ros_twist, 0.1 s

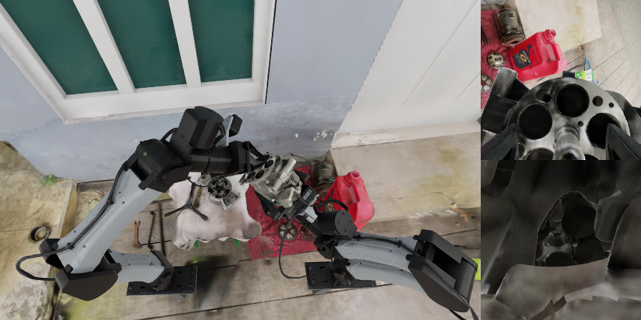R 171 -48 320, 48 70 52, 71 -67 24, 92. L 189 0 378, 30 -76 -58, -29 -65 70, 60. Camera -154 36 900, 56 -1 -83, -3 -100 -1

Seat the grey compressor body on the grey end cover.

right_twist: {linear: {x: 0.000, y: 0.000, z: 0.000}, angular: {x: 0.00, y: 0.00, z: 0.00}}
right_gripper: {position: 0.052}
left_twist: {linear: {x: 0.003, y: 0.001, z: 0.007}, angular: {x: 0.00, y: 0.00, z: 0.00}}
left_gripper: {position: 0.059}
